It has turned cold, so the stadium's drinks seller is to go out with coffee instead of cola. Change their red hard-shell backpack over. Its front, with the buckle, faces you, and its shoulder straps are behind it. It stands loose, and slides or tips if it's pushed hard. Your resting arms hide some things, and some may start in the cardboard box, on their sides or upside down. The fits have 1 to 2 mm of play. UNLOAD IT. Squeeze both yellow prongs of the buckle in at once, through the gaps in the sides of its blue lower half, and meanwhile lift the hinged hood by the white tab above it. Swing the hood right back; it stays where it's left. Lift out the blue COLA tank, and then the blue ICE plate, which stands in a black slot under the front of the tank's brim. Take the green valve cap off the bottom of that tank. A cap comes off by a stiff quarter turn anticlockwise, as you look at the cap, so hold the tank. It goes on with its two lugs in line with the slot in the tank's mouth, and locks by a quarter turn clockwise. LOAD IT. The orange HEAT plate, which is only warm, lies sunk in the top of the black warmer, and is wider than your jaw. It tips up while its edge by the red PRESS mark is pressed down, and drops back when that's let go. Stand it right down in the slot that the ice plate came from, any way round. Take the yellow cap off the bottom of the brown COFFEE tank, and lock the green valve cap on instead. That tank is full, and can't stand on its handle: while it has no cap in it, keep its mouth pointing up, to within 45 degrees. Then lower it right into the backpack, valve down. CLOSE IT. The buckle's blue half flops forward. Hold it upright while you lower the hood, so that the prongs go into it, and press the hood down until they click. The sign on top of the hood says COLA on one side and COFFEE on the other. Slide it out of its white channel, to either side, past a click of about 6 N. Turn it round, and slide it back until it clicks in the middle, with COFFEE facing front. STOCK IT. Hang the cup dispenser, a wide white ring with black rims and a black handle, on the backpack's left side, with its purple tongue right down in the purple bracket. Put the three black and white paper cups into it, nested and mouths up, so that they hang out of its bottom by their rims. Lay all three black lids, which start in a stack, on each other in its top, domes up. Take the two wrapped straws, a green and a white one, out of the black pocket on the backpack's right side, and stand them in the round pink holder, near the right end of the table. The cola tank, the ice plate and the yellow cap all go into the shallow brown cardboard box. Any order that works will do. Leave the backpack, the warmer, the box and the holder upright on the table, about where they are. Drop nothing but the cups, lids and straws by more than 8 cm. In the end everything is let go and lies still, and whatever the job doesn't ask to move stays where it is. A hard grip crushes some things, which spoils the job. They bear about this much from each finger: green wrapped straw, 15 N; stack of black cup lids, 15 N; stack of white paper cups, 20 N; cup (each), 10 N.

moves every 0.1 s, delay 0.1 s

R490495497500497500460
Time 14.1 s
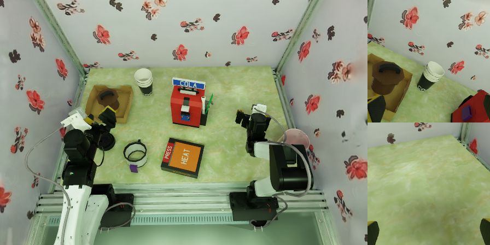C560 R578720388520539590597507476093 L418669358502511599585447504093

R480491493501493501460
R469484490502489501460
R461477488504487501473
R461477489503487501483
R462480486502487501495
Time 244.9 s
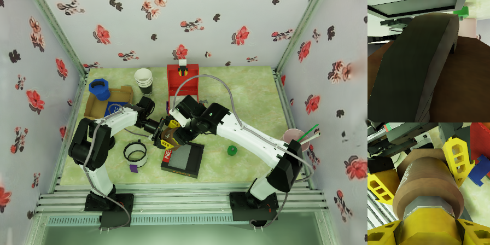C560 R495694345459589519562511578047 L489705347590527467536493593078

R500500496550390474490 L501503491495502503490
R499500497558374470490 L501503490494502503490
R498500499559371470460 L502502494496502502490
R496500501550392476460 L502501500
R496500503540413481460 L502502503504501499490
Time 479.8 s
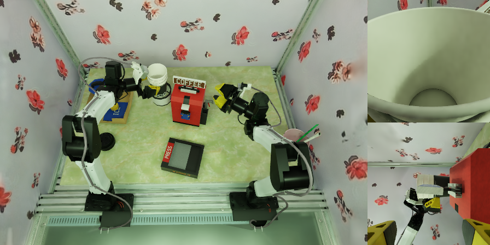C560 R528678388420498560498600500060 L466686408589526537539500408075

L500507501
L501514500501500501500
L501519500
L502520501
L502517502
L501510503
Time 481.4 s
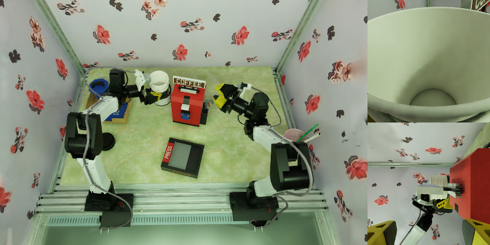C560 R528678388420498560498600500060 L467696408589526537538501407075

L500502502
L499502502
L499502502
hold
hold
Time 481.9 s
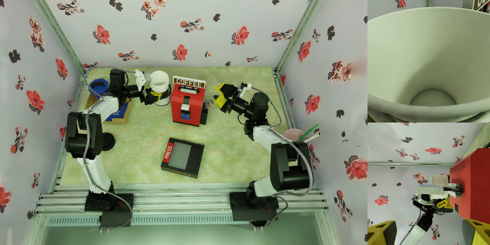C560 R528678388420498560498600500060 L467697408589527537538501408075

hold
hold
hold
L500499500500500501518
L500499500500500501518
L500499500500500501510
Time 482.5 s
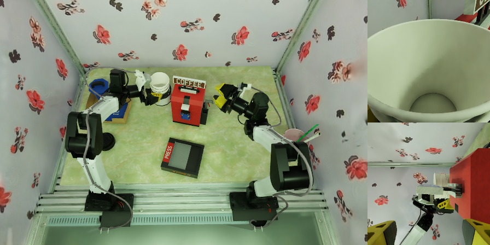C560 R528678388420498560498600500060 L467697408589527537538501408093

hold
hold
hold
hold
hold
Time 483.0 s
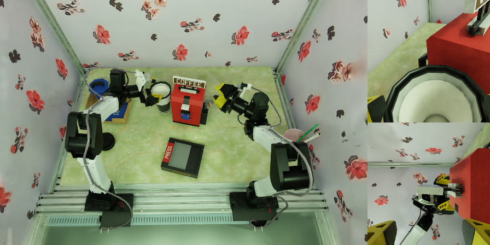C560 R528678388420498560498600500060 L467697408589527537538502408093

L500498500
L500497500
L500497500
L500497500
L500497500
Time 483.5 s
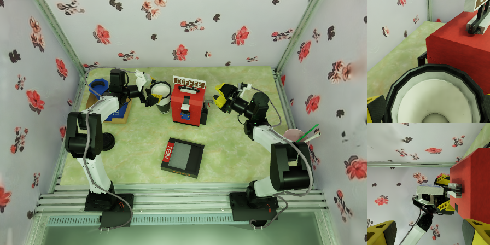C560 R528678388420498560498600500060 L467698408589528537538501408093

L500497500
L500497501
L500497501
L500498500
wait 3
L493497497
L486495494
L473491488
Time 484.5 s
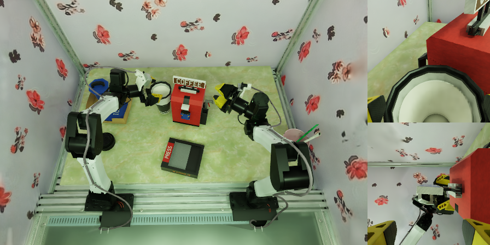C560 R528678388420498560498600500060 L467697408589528537538502408093

L463487481500499499500
L465486482
L466489475499498499500
L468495471498497500500
L468500468496497500500
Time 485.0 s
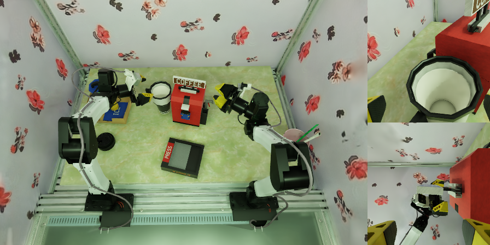C560 R528678388420498560498600500060 L454693403586529543543504410093

L463503468495493501500
L463506466495491502500
L463512463493490502500
L463516465492488503500
L462521468491486504500
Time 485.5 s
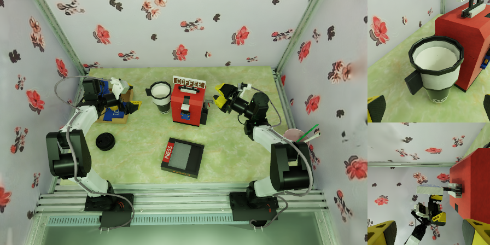C560 R528678388420498560498600500060 L441693394580532551553502415093

L463524467490486505500
L463526467490486505500
L463527466490486505500
L464528466489486505500
L466529465489486505500
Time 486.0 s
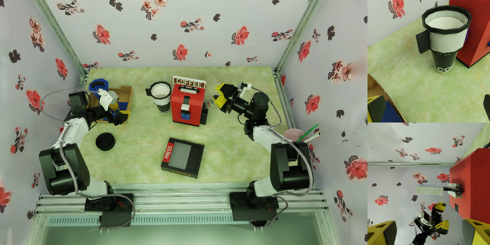C560 R528678388420498560498600500060 L427700383567542561568499426093

L467528464489486505500
L468528463489486505500
L468528462489486505500
L469529461489486505500
L471529460489486505500
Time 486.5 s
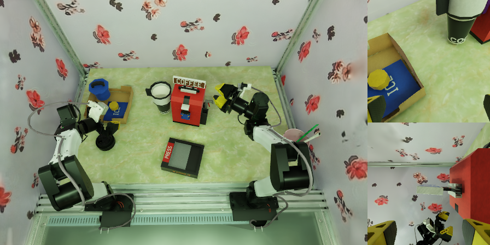C560 R528678388420498560498600500060 L413707372551553568580499440093

L474530459489486504500
L475529458489486504500
L478529460489487503500
L480530459488486503500
L482532457488486503500
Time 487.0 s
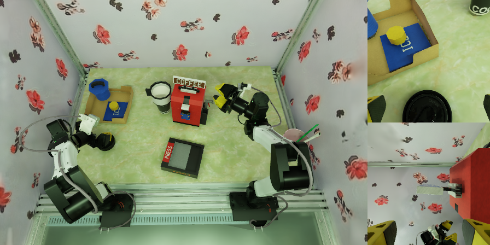C560 R528678388420498560498600500060 L401714360533563571590501457093

L484531458488487502500
L487535465488488501500
L492537472489490500500
L495537477490492500500
L494530483493493501500
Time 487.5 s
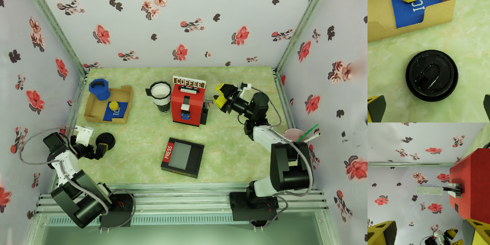C560 R528678388420498560498600500060 L396725349521572566595499470093

L494522493497495501500
L497519500499496501500
L499519502499497499500
L501518503499497499500
L503516503499497498500
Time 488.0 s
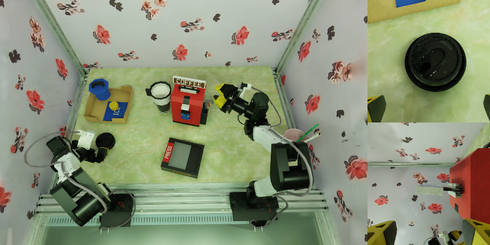C560 R528678388420498560498600500060 L394730349517574565596502472093

L504515503499497498500
L503515503499497497500
L503515502499497497500
L503513499499497497500
L503511497499497497500
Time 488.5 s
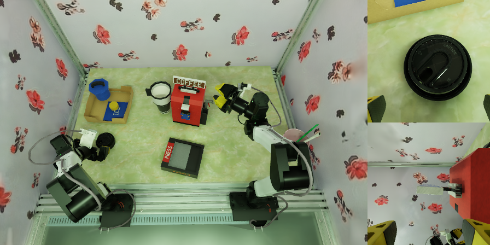C560 R528678388420498560498600500060 L395732351517574565596503472093

L503509496499497497500
L504509496499497497500
L504510495498498497500
L505510495498498497500
L504508496498498497500
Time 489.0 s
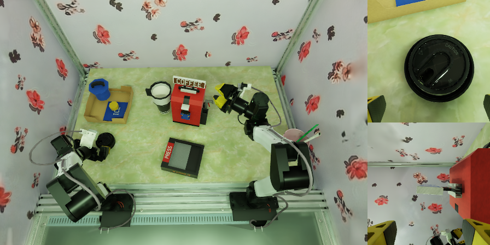C560 R528678388420498560498600500060 L395734350517574565597501474093

L502505498
L501502499
hold
hold
hold
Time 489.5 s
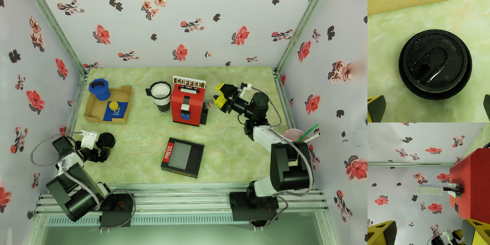C560 R528678388420498560498600500060 L395735350517575565597500475093

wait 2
L501503502
L502506505
L504511509
L503513512501500499500
L501513513
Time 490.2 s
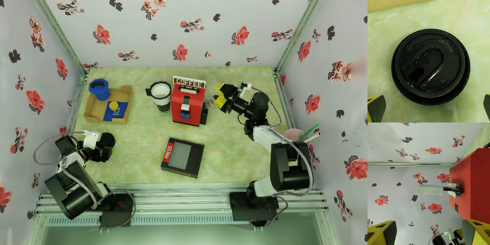C560 R528678388420498560498600500060 L398738351519575563596498473093

L498510514
L497505512503499502500
L497503512503499502500
L497503510502499502500
L498505509
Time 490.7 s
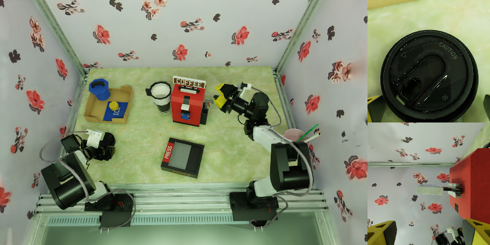C560 R528678388420498560498600500060 L398742355519574564596498473093

L498506508
L498506508
L499505507
L498503506
L498501504
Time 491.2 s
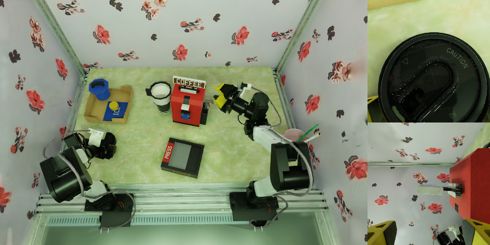C560 R528678388420498560498600500060 L399744357519574564596499473093

L498501502
L498501501
hold
hold
hold
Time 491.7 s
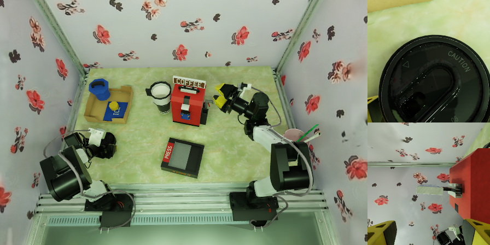C560 R528678388420498560498600500060 L398744358518574565597499474093

hold
hold
hold
L500502501
L501503502
L501503501
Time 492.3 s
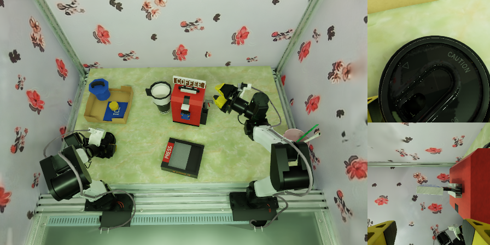C560 R528678388420498560498600500060 L398744359518573566597500474093

L501503500
L501503499
L501503498
L501504498
L501503498
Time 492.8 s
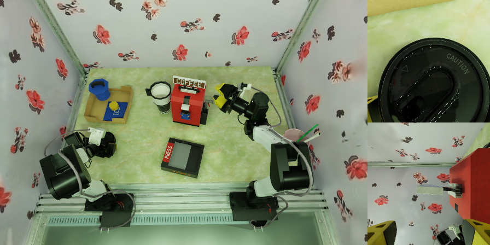C560 R528678388420498560498600500060 L398744359518573566597500475093

L501503498
L501503497
L501503498
L501503498498500500495
L501503498498500500495
L500503497498500500495
L500503497498500500495
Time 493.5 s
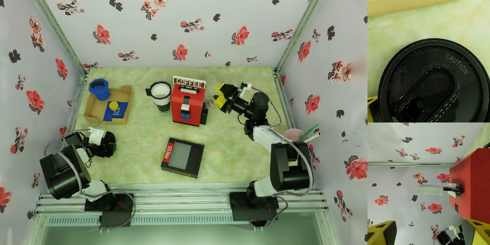C560 R528678388420498560498600500060 L398744359518573566597500474089

L500503497498500500495
L500504497498499500508
L500504496
L500504496
L500504496
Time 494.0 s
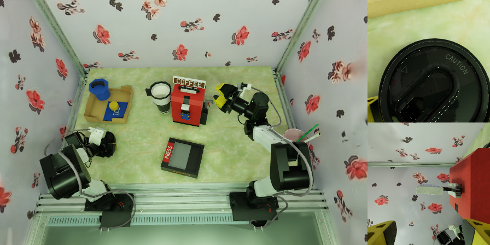C560 R528678388420498560498600500060 L398744360518573566597500474089

L500504496
L500503496
L501503497
L501503497
L501503497
L501495497
L501487497
L507476500
L511466505
L516456514
L515449521504500499500
L509458518505499499500
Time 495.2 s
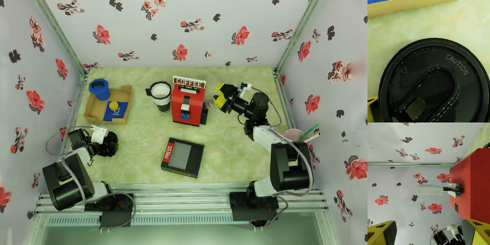C560 R528678388420498560498600500060 L404737359518577562596500473089

L503470512504498498500
L499480508504498498500
L499480509505499499500
L498478512507500500500
L498477513507500500500
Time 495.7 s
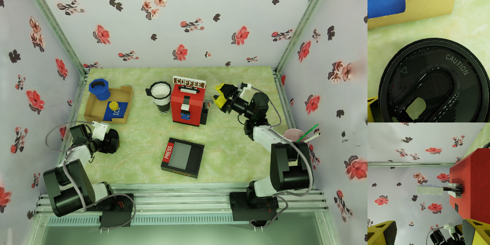C560 R528678388420498560498600500060 L405735359517578560597498475089

L498478513507501500500
L500483510506501500500
L502491505504501499500
L503498501
L503500500
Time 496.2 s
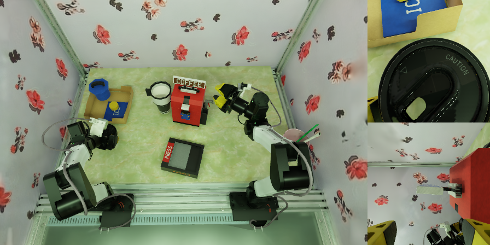C560 R528678388420498560498600500060 L404730362517575565597500475089

hold
hold
hold
hold
hold
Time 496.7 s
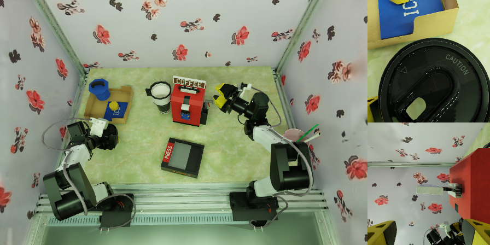C560 R528678388420498560498600500060 L405729363518574565596499473089

L505492506499503500500
L511483512498507500500
L522466523496512500500
L528455530495515500500
L535456530492517500500
L537463525489517500500
L541471521488517501500
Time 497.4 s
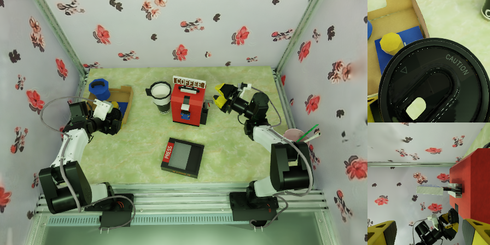C560 R528678388420498560498600500060 L417707379530573561589501455089

L542474520488517502500
L544476520490518503500
L544476522491518504500
L544477522493517504500
L544476522494517505500
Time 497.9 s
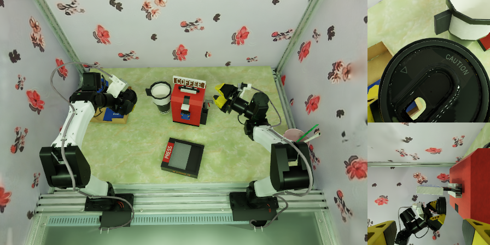C560 R528678388420498560498600500060 L437690393543574551576501435089

L544476520495517505500
L544475519496518505500
L541487514495516505500
L539498510493515505500
L537508507492514505500
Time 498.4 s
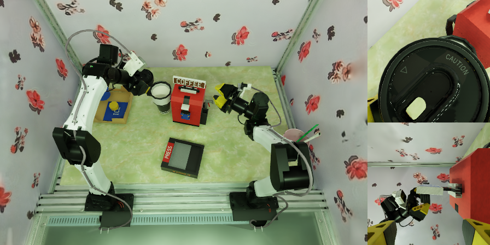C560 R528678388420498560498600500060 L454676403550573546563506423089

L530524507490511505500
L523535505490509505500
L516540502490506505500
L512536503491505505500
L509526503494504504500
